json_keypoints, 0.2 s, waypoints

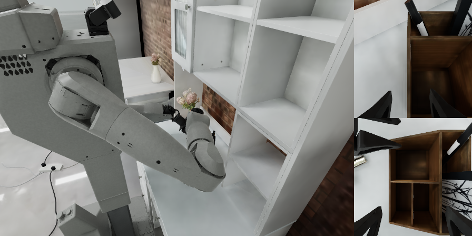R 529 27 192, 25 35 -90, 82 -57 0, 75. L 569 150 118, 65 -44 -61, -56 -83 0, 44. Camera 76 -779 940, 31 77 -56, 93 -37 0
{"right": {"points": [499.0, -14.5, 300.6, 489.5, 54.6, 191.8, 567.7, -0.2, 192.2]}, "left": {"points": [490.9, 203.4, 191.5, 551.3, 124.0, 117.6, 587.3, 176.7, 117.9]}}

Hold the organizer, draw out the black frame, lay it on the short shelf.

{"right": {"points": [530.2, -37.5, 305.4, 521.0, 28.2, 194.4, 599.9, -27.2, 196.9]}, "left": {"points": [488.6, 200.4, 190.8, 549.6, 121.0, 117.1, 585.8, 175.0, 117.7]}}
